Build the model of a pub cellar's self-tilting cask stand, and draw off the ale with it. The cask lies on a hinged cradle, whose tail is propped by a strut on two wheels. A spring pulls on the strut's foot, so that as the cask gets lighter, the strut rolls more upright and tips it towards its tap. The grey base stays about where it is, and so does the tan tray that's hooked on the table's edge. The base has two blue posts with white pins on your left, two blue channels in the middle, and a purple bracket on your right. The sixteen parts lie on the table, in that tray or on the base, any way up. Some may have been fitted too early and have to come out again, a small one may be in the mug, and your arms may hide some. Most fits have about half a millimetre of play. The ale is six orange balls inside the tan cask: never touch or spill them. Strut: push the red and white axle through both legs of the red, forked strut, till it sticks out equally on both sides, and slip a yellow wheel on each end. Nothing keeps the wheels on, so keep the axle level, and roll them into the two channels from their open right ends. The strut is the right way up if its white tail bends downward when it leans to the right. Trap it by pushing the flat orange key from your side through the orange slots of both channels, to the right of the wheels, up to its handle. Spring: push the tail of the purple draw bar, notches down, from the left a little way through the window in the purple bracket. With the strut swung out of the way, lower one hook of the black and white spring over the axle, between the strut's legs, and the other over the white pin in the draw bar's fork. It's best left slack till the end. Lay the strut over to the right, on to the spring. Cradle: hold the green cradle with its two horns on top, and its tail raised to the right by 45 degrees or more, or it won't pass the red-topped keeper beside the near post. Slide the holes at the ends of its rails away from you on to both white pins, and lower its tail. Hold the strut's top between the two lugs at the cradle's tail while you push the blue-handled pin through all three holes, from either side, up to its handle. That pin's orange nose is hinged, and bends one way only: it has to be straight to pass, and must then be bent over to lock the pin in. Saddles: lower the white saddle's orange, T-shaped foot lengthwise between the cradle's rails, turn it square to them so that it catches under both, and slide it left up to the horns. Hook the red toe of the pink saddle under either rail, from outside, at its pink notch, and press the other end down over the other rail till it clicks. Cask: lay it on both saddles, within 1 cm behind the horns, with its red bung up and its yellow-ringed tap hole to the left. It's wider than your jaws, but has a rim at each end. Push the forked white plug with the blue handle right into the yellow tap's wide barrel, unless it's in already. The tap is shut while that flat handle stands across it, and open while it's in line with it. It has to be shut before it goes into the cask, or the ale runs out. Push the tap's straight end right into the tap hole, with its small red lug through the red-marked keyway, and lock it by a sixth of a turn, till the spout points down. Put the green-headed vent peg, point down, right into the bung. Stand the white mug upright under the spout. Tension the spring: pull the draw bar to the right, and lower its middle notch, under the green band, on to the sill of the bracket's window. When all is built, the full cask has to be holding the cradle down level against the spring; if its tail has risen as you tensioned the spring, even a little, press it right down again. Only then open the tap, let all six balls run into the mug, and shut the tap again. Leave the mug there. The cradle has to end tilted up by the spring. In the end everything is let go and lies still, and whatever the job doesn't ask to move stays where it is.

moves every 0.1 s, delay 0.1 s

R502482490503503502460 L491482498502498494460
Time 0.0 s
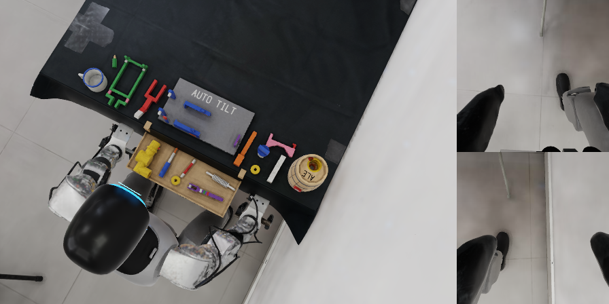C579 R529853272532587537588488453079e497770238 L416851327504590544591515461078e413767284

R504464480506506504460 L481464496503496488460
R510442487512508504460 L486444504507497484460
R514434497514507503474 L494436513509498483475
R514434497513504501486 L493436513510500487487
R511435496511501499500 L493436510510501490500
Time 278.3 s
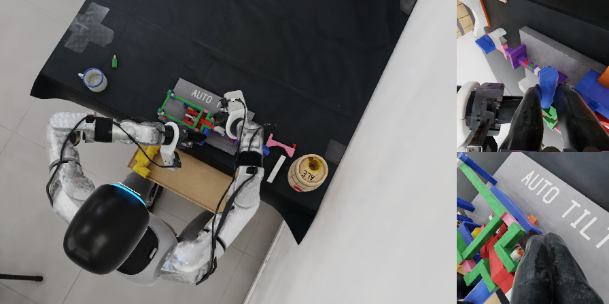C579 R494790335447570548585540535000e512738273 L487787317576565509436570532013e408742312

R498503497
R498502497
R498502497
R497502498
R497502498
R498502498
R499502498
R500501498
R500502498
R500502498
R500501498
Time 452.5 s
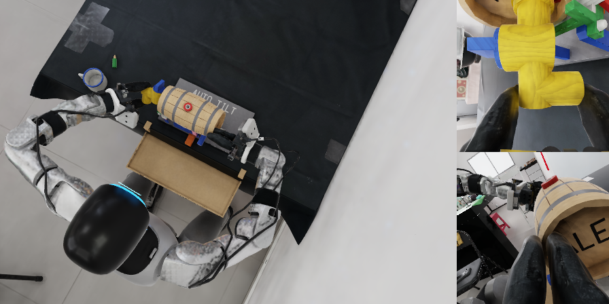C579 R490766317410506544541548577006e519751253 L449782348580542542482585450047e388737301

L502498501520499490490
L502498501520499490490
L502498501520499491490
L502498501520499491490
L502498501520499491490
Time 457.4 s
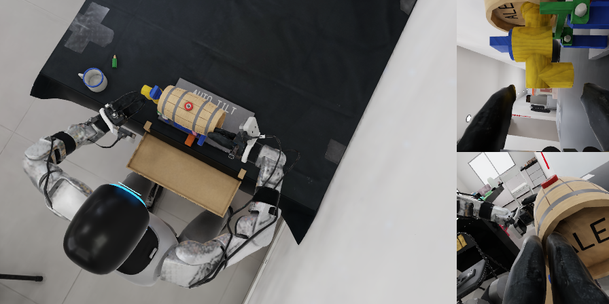C579 R491765317410506543539554575006e519751254 L444781345582486555513599505057e391751295

R499501500498499502495
hold
hold
hold
hold
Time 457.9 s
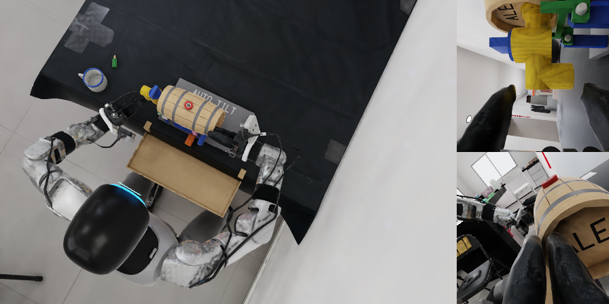C579 R491766317410505542538555574006e519750255 L444781345582487555512599506057e391751295

R499501500499500500514
R499501500499500500510
R499500499500500500507
R499498499
R499497499
R500497500
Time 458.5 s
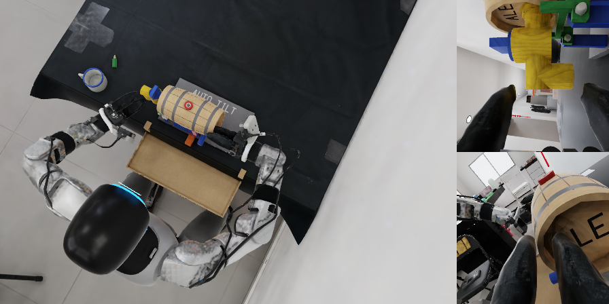C579 R491767317410507543539556573015e519750255 L444781345582487555512599506057e391751295

R500498500
hold
hold
hold
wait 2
R508499496 L493498494497497497521
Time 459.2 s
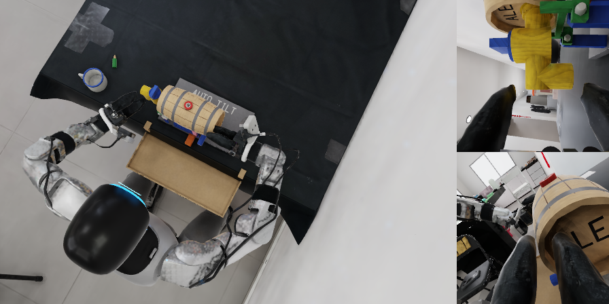C579 R490766318410506543539556573015e519750255 L444781345582487555512599505057e390750294

R515499493 L487495489494494494521
R525499489 L484492490492491489512
R529499487 L485489495492489486500
R521499491 L485491498491488485500
R510501496 L485493498490487486500
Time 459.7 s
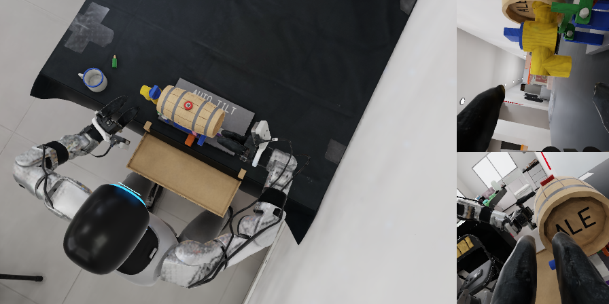C579 R499765313410505543538556574015e521749254 L437780340574485565524597496077e386749289

R502502499 L486494499490487486500
R502502500 L486496499490487485500
R501502500 L486497500490488485500
R501502500 L486498501490488485500
L487498501489488485500
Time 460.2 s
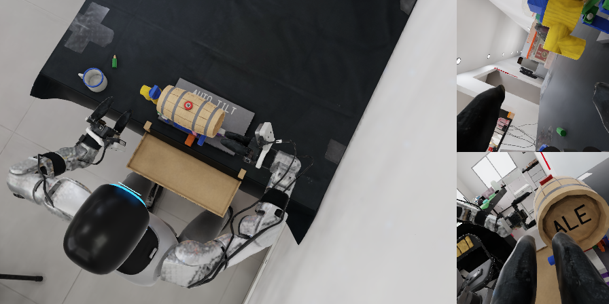C579 R500765313410505543538556574015e521748254 L430779339558483580543590488077e384749284

L487499501489488485500
Re503494501 L487499501489488486500
Re503494500 L488501501489488486500
L488501502489488486500
L488502503489488486500
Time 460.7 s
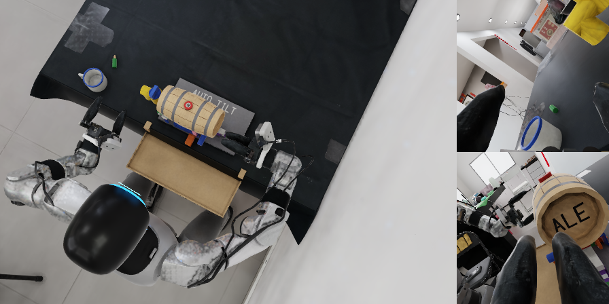C579 R499765313410506542539556574015e522747254 L424779339540486591562577485077e383750280

L488502503489488486500
L488503503488488486500
L489504503488488486500
L489504504489488486500
L490504504489488486500
